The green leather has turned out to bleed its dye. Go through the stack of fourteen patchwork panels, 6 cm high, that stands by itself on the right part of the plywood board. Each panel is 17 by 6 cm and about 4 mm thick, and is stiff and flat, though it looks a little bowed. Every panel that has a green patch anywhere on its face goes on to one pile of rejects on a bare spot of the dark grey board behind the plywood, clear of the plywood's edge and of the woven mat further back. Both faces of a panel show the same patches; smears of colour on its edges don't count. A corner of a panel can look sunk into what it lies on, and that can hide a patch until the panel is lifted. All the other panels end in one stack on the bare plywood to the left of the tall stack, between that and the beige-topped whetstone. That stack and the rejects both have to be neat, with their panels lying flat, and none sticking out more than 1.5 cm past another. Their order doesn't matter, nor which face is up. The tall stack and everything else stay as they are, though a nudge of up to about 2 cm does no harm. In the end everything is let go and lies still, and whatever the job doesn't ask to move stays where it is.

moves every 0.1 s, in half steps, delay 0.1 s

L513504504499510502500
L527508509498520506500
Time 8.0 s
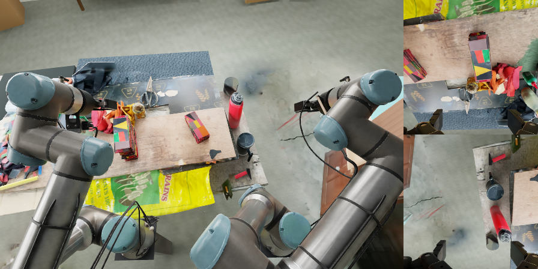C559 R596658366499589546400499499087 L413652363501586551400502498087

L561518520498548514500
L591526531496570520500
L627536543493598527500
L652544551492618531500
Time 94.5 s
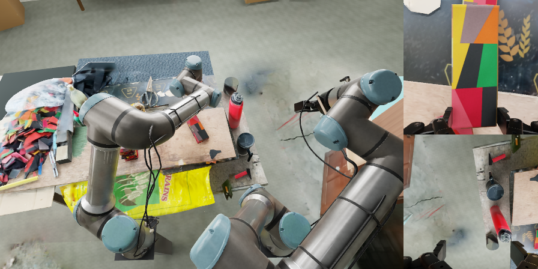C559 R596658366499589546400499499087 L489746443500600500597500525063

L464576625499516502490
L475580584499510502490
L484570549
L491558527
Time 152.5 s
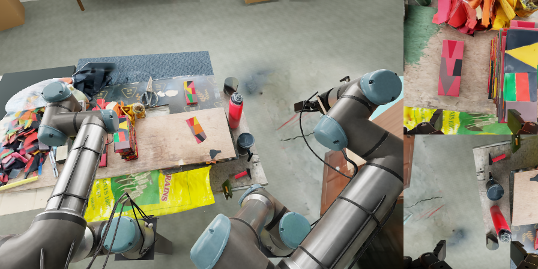C559 R596658366499589546400499499087 L392707362500600499596500527087

L731498566502484501500
L731522566500484500500
L731540566500484500500
L727560565500486500500
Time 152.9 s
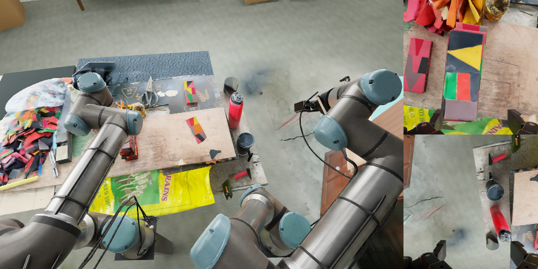C559 R596658366499589546400499499087 L420708371500600500594500533087

L725576564500486500500
L719592562500486500500
L716606561500484500500
L712616560500484500500
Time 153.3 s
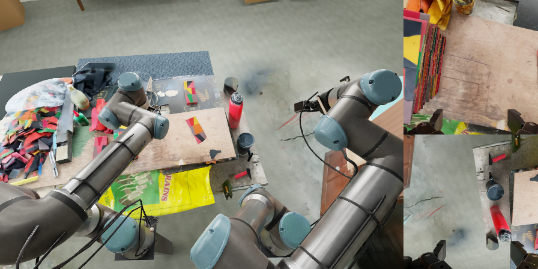C559 R596658366499589546400499499087 L446717378500600499592500539087

L708620559500484500500
L708624559500486500500
L706626558500486500500
L704628557500490500500
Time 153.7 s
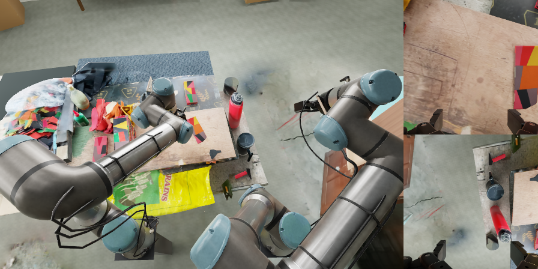C559 R596658366499589546400499499087 L470731386500600499589501545087

L702630557500494500500
L672626547
L639620538
L597600525
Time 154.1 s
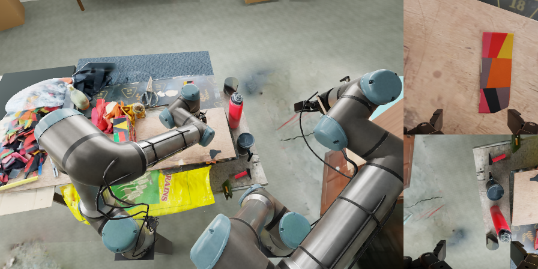C559 R596658366499589546400499499087 L493747392500600499588501547087

L562582516
L537560510
L520542504
L511526504
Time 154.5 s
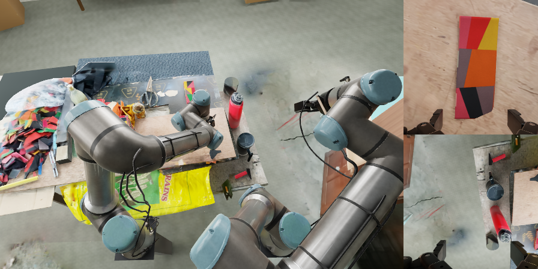C559 R596658366499589546400499499087 L500756394500600499588501547087

L506514502
L504508501
L502504501
L503504499
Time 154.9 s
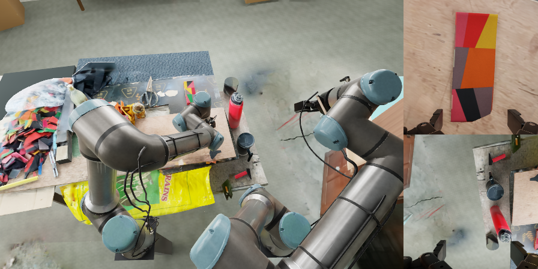C559 R596658366499589546400499499087 L500758394500600499588501547087

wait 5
L496510499500502500500
L494522498500506500500
L492526498500508500500
L492526498500508500500
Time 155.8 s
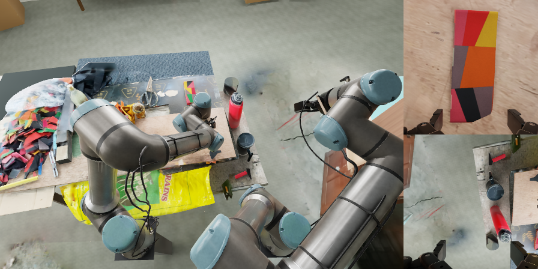C559 R596658366499589546400499499087 L500759394500600499589501546087

L494520498500506500500
L494514498
L496508501
L496504501
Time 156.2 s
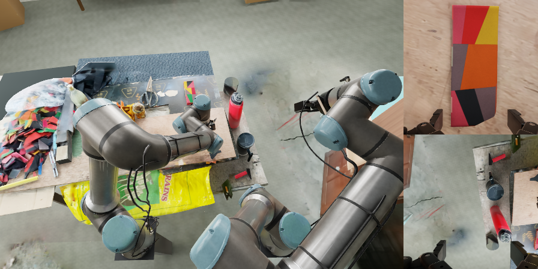C559 R596658366499589546400499499087 L500762393500600499590501544087

hold
hold
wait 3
L500500500500500500469
L499500502500500500469
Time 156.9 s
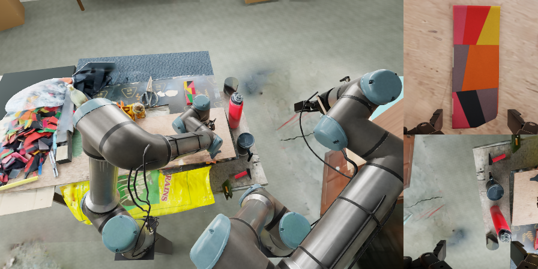C559 R596658366499589546400499499087 L499762394500600499590501544087

L502500501500500500469
hold
L502500501500500500479
L502500501500500500493
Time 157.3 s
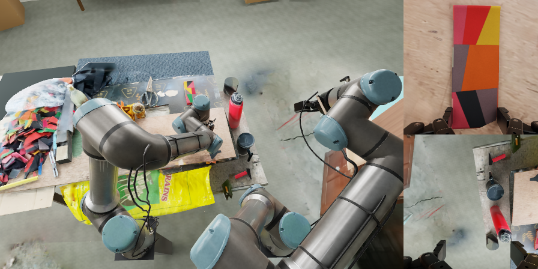C559 R596658366499589546400499499087 L499762394500600499590501544063

L502486501500500500493
L503474499500500500493
L501458498
L502442501
L502446501
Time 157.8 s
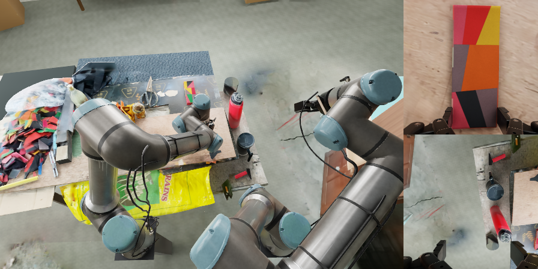C559 R596658366499589546400499499087 L499759394499600499590501544063

L502452501
L500466500
L501478498
L501486498
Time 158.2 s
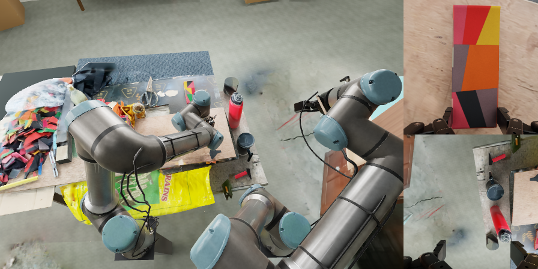C559 R596658366499589546400499499087 L499754394500600499590501544063

L500492500
L502494501
L502496501
hold
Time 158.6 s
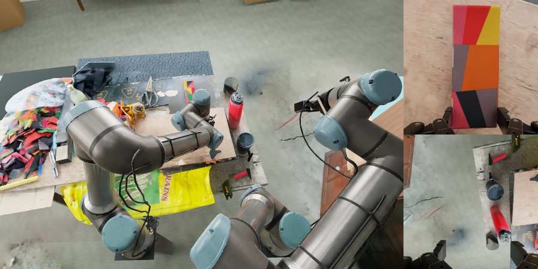C559 R596658366499589546400499499087 L499754394500600499590501544063

hold
hold
hold
hold
L489484496500500500466
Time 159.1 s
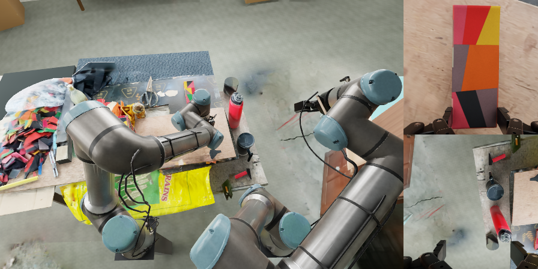C559 R596658366499589546400499499087 L500753394500600499590501544063

L477466493
L433438480
L391418467500502500490
L352400457500504500490
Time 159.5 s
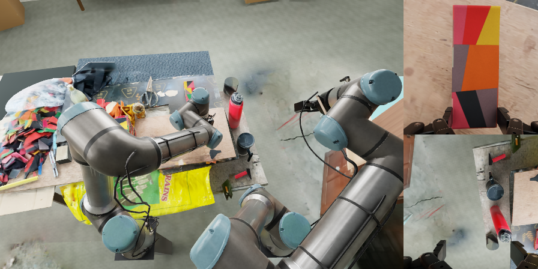C559 R596658366499589546400499499087 L496748392500600500590500543063

L326388448500508500490
L308382442500510500490
L299380439500512500490
L295380438500512500490
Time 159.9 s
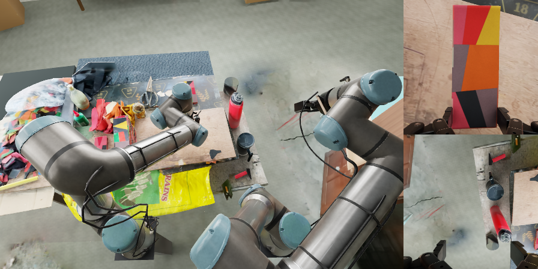C559 R596658366499589546400499499087 L475734387500600500592500540063

L294380436500514500490
L290386434500514500490
L286390433500514500490
L282402432499512502490
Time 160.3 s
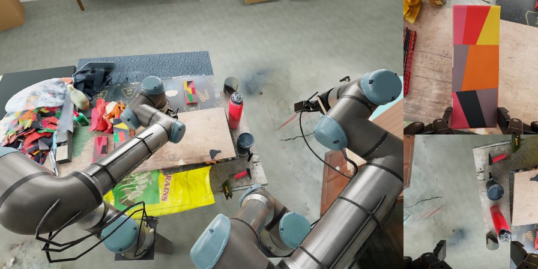C559 R596658366499589546400499499087 L450719380500600500594500535063

L279412431499512502490
L273430429499512502490
L269442428500514500490
L265460426500514500490
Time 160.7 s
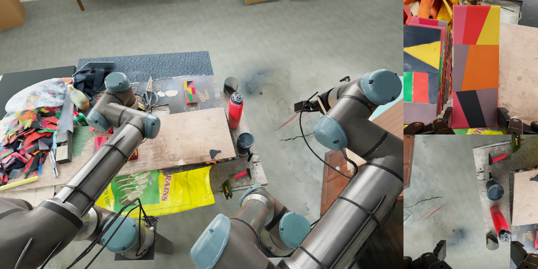C559 R596658366499589546400499499087 L424709372500600500595500530063

L263474426500514500490
L267502427500514500490
L269526428500512500490
L291574433500512500490
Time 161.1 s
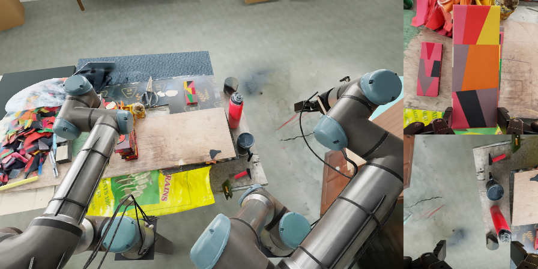C559 R596658366499589546400499499087 L396707364500600500597500524063

L310616439498512499490
L356664451498510499490
L394698464498510499490
L435710475500506500490
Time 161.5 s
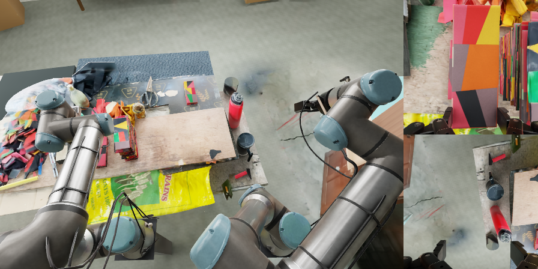C559 R596658366499589546400499499087 L374721358500600500598500519063

L464714482
L481680488
L493648489
L496608492
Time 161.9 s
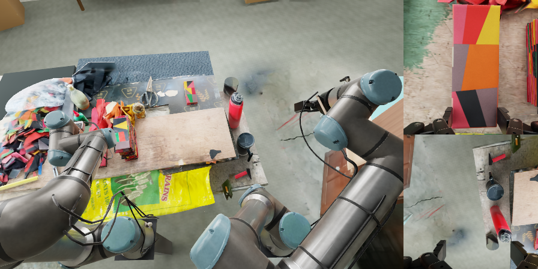C559 R596658366499589546400499499087 L370745356500600500598500518063

L498576493
L499550496
L499530496
L499518496
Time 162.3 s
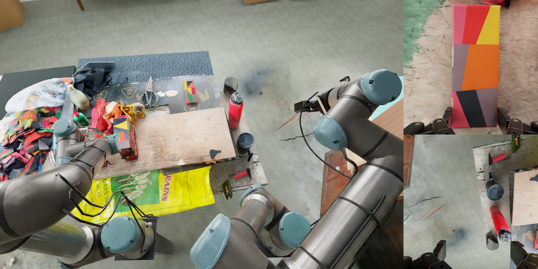C559 R596658366499589546400499499087 L370753356500600501598500518063

L499510496
L499506496
L499504496
L499504496
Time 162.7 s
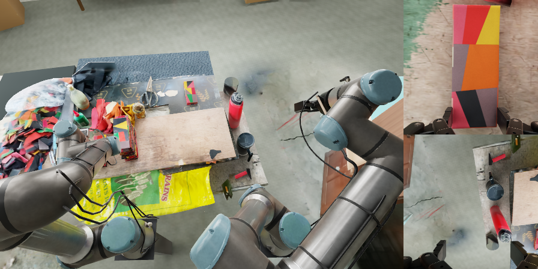C559 R596658366499589546400499499087 L370754356500600500598500518063

hold
hold
hold
hold
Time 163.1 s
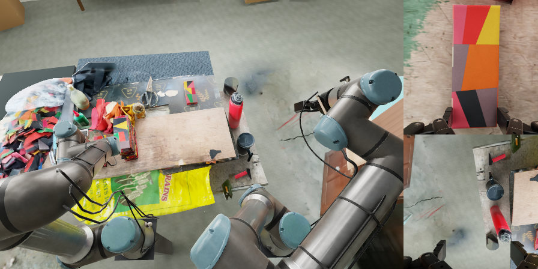C559 R596658366499589546400499499087 L370754355500600500598500518063

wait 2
L499498502500500500524
L499496502500500500524
L499482502500500500524
L499468502500500500524
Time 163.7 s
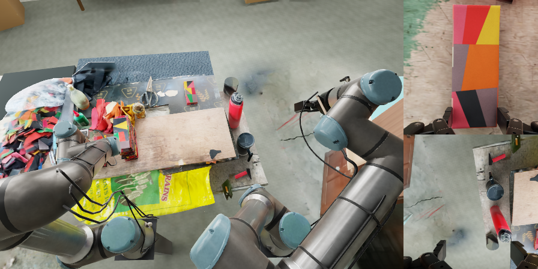C559 R596658366499589546400499499087 L370754355500600500598500518063

L499426502500500500523
L499390502500500500508
L499352502
L500326500
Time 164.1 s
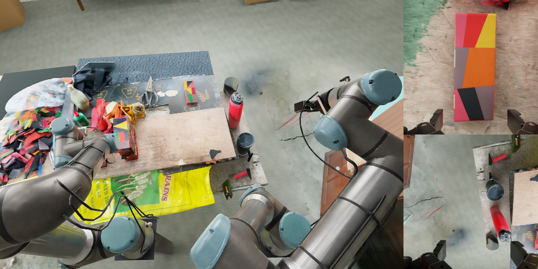C559 R596658366499589546400499499087 L370745355500600500598500518087

L500326500
L501334498
L501366498
L501396498
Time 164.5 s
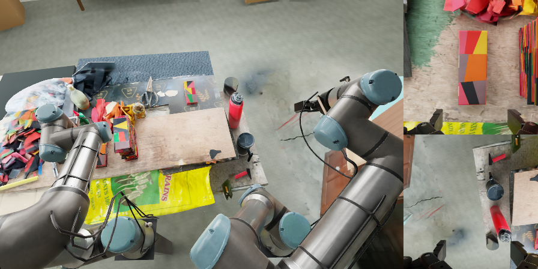C559 R596658366499589546400499499087 L370725355500600500598500518087

L501432498
L500458500
L500478500
L500488500
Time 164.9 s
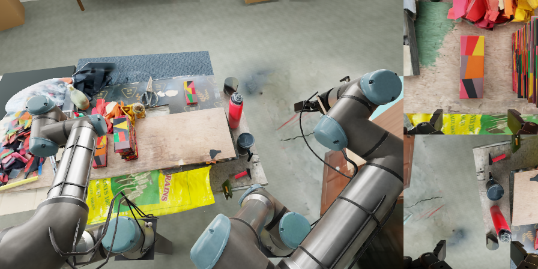C559 R596658366499589546400499499087 L370718355500600500598500518087

L500494500
L500496500
hold
hold
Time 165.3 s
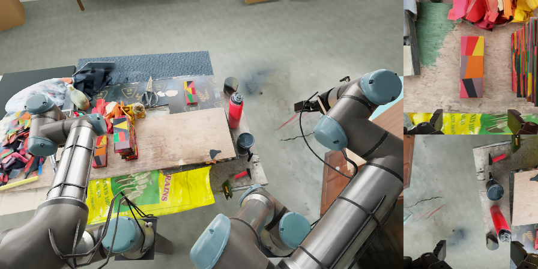C559 R596658366499589546400499499087 L370717355500600500598500518087

hold
hold
hold
hold
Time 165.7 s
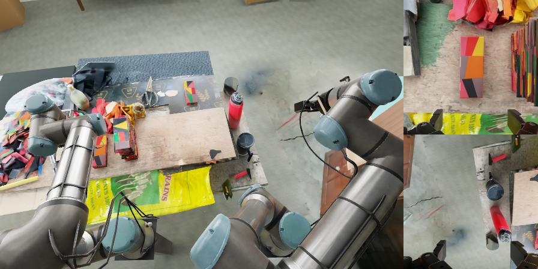C559 R596658366499589546400499499087 L370717355500600500598500518087

hold
hold
hold
hold
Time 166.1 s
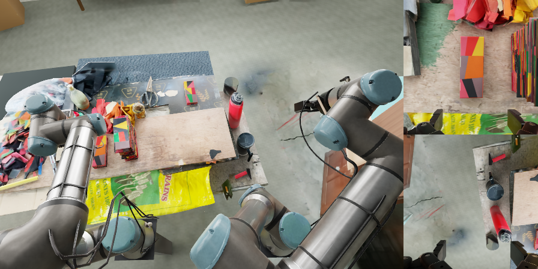C559 R596658366499589546400499499087 L370717355500600500598500518087

hold
hold
hold
hold
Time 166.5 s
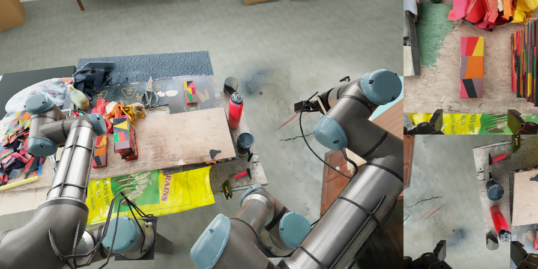C559 R596658366499589546400499499087 L370717355500600500598500518087

done
